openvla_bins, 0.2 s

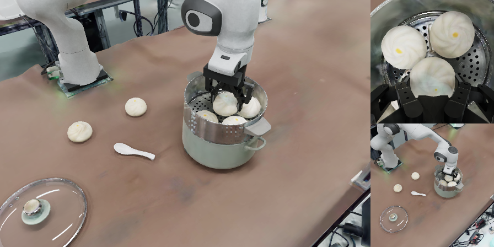R 121 -58 801, 0 70 71, -87 -35 34, 66. Camera 718, 1 -69 -72

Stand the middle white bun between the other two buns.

128 109 108 128 128 128 89
